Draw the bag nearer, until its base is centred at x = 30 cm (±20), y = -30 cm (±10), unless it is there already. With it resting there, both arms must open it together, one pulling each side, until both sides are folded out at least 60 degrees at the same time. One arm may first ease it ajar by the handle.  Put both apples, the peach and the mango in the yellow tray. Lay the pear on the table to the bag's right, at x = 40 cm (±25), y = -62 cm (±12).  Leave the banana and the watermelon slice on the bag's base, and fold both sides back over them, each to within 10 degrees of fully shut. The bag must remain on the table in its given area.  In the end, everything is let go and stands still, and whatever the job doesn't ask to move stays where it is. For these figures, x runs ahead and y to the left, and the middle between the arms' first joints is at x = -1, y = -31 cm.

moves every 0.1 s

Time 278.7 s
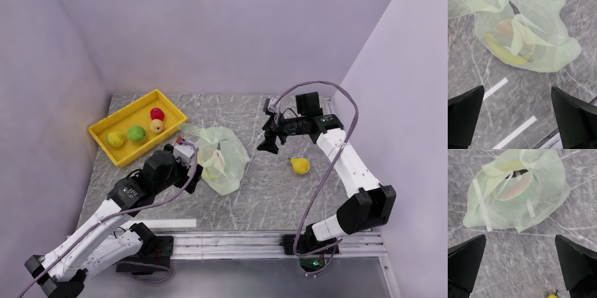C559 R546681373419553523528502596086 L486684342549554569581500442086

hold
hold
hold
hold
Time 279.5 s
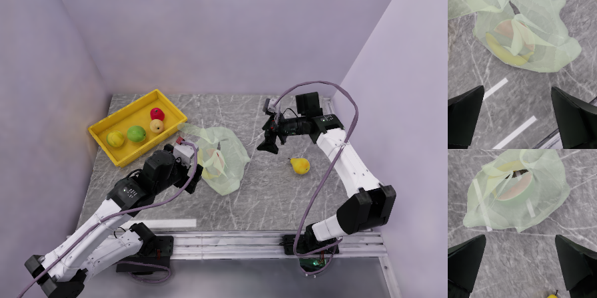C559 R546681373419553523528502596086 L486684342549554569581500442086

done
